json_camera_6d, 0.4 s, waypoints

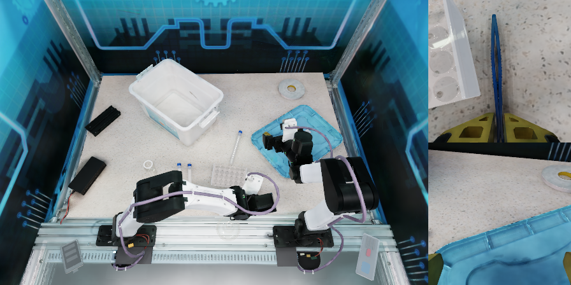R 256 -42 1025, -20 -59 78, 97 -21 8, 93. L 122 198 964, 20 -4 98, 92 35 -17, 5. Camera 953, 0 -50 -87
{"right": {"position": [0.256, -0.042, 1.025], "rotation": [-0.117, -0.777, -0.618, 0.973, -0.213, 0.084], "gripper": 0.093}, "left": {"position": [0.122, 0.198, 0.964], "rotation": [0.335, -0.936, -0.112, 0.921, 0.350, -0.173], "gripper": 0.005}}

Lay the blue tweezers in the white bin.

{"right": {"position": [0.256, -0.043, 1.025], "rotation": [-0.117, -0.777, -0.618, 0.973, -0.213, 0.084], "gripper": 0.093}, "left": {"position": [0.129, 0.183, 0.940], "rotation": [0.314, -0.941, -0.129, 0.921, 0.335, -0.199], "gripper": 0.000}}
